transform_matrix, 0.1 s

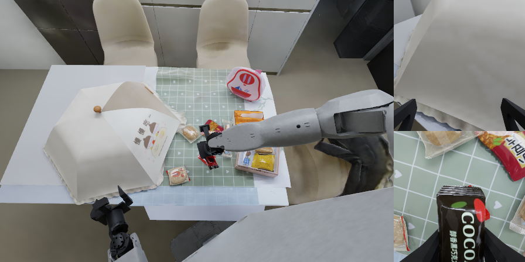R 418 -180 110, 25 -1 -97, -26 -96 -6, 42. L 449 260 170, 94 2 -34, 2 -100 0, 89. Base. Head -32 64. Camera 181 20 964, 37 -23 -90, -53 -85 0
right matrix: 0.931 -0.264 0.252 0.418 -0.271 -0.963 -0.008 -0.180 0.245 -0.061 -0.968 0.110; gripper: 0.042
left matrix: 0.344 0.024 0.939 0.449 0.007 -1.000 0.024 0.260 0.939 -0.002 -0.344 0.170; gripper: 0.089
base: 0.000 0.000 0.000
head: -0.553 1.122

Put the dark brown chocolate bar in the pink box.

right matrix: 0.904 -0.319 0.285 0.422 -0.329 -0.944 -0.015 -0.200 0.274 -0.081 -0.958 0.116; gripper: 0.000
head: -0.551 1.123
